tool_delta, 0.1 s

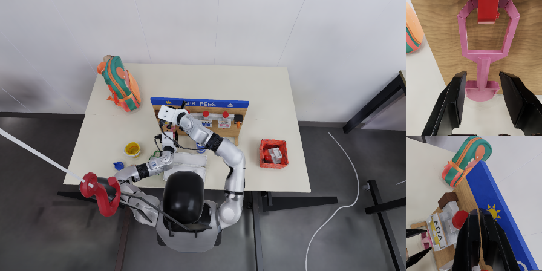R -140 765 517, -62 39 68, 39 -60 70, 0. L -144 954 506, 4 27 96, 100 0 -4, 36. Camera 1069, 1 89 46, 100 -1 0

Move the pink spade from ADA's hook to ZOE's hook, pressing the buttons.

R500500500 L503499503501501500499
